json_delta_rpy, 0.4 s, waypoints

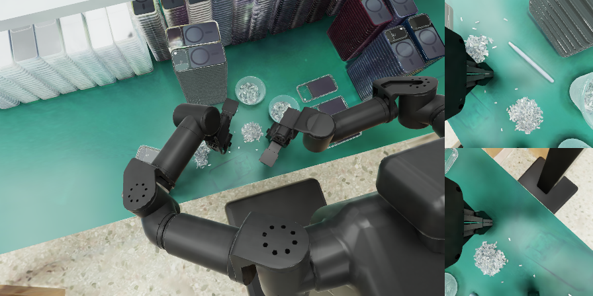R 294 44 14, 0 0 -100, 72 69 1, 2. L 337 247 14, 2 1 -100, -60 -80 -1, 2. Camera 127 293 968, 20 -6 -98, -27 -96 0

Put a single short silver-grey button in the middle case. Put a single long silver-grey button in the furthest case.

{"right": {"position": {"x": 12.8, "y": -61.4, "z": 77.5}, "rotation": {"roll": -0.3, "pitch": 0.4, "yaw": -3.5}, "grip": 0.00}, "left": {"position": {"x": 21.3, "y": -93.8, "z": 55.0}, "rotation": {"roll": -6.6, "pitch": -5.2, "yaw": -5.3}, "grip": 0.00}}
